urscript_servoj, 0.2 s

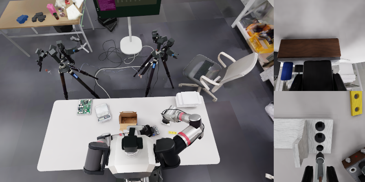R joints -66 -77 89 -100 108 -46 -109, 293 -324 115, 0 0 -100, -92 38 0, 18. L joints -39 8 -72 -77 -171 -29 79, 196 -184 73, 21 -69 -69, 95 30 0, 42. Camera 8 -41 1442, 42 -1 -91, -4 -100 -1
servoj([-1.1501, -1.3375, 1.5493, -1.7375, 1.8777, -0.8007, -1.9105]) # right
rq_move(204) # right
servoj([-0.6726, 0.1455, -1.2487, -1.3516, -2.9843, -0.5047, 1.3868]) # left
rq_move(133) # left

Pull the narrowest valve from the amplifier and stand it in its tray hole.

servoj([-1.0792, -1.2891, 1.4941, -1.6769, 1.9060, -0.8002, -1.9321]) # right
rq_move(255) # right
servoj([-0.6725, 0.1475, -1.2491, -1.3501, -2.9829, -0.5057, 1.3868]) # left
rq_move(255) # left
